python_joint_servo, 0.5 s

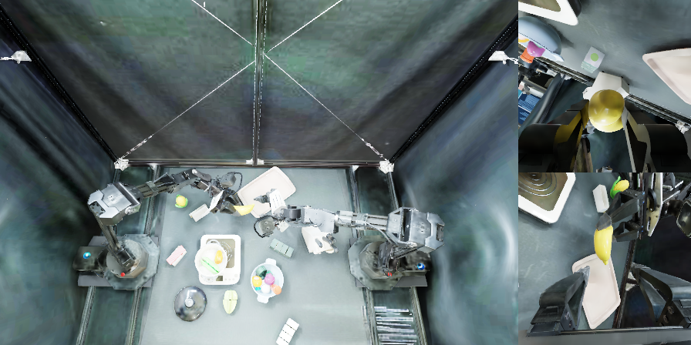R joints -19 -2 29 -29 14 -27, 171 -16 161, 33 68 -65, 69 30 66, 60. L joints 48 14 27 -76 60 94, 175 61 115, -42 -78 -47, 88 -21 -43, 30. Camera -195 17 1220, 43 -3 -90, 0 -100 3
right.servo_j([-0.328, -0.035, 0.509, -0.505, 0.240, -0.464])
right.gripper.move(0.060)
left.servo_j([0.829, 0.236, 0.463, -1.332, 1.052, 1.646])
left.gripper.move(0.030)

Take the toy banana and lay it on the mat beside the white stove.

right.servo_j([-0.314, -0.131, 0.562, -0.418, 0.281, -0.544])
right.gripper.move(0.061)
left.servo_j([0.778, 0.073, 0.713, -1.237, 0.770, 1.900])
left.gripper.move(0.000)
